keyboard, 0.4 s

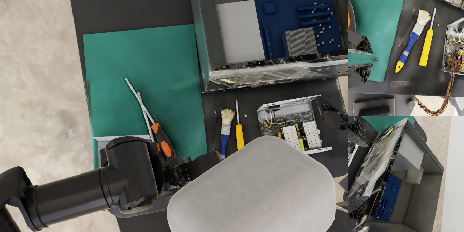R 342 905 229, -45 60 66, 83 2 55, 92. L 49 1114 48, 35 93 12, 32 1 -95, 16. Camera 1157, 0 99 17, 100 0 0

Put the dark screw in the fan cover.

L> d2 f6
